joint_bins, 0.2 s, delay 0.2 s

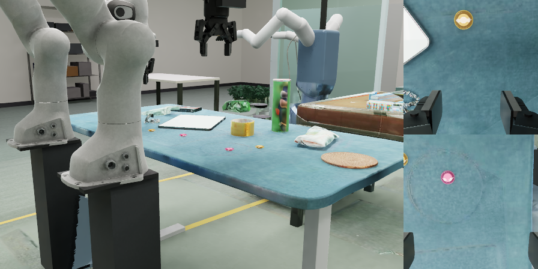R joints 0 -41 0 -153 0 112 46, 331 -253 307, 0 1 -100, -100 3 0, 85. L joints -3 -30 -4 -163 -1 133 40, 338 210 198, 1 1 -100, -100 3 -1, 45. Camera -483 -1158 326, 63 75 -22, 77 -64 0

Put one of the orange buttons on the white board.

128 128 128 128 128 128 128 255 127 138 126 129 127 137 126 135
